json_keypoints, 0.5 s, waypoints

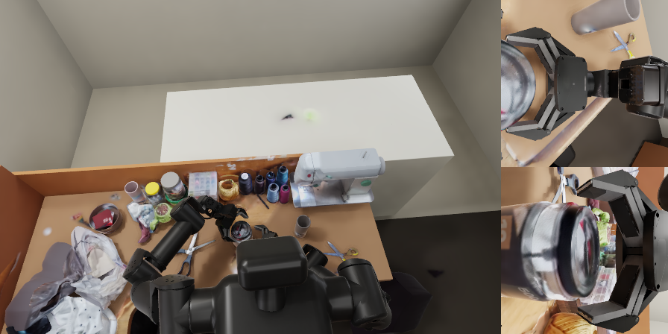R 328 51 59, 49 84 -25, 86 -50 0, 107. L 335 63 125, -38 -66 -64, -86 50 -1, 107. Camera -94 38 1325, 53 -2 -85, -8 -100 -2
{"right": {"points": [269.9, -49.6, 89.1, 273.6, 82.8, 59.5, 383.0, 19.1, 59.3]}, "left": {"points": [380.4, 142.9, 202.0, 279.8, 95.0, 124.5, 389.3, 31.4, 125.2]}}

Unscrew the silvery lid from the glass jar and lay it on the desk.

{"right": {"points": [287.6, -16.4, 80.1, 290.8, 116.0, 50.6, 400.6, 52.8, 50.8]}, "left": {"points": [379.6, 141.6, 201.7, 279.1, 93.8, 124.2, 388.5, 30.2, 124.8]}}
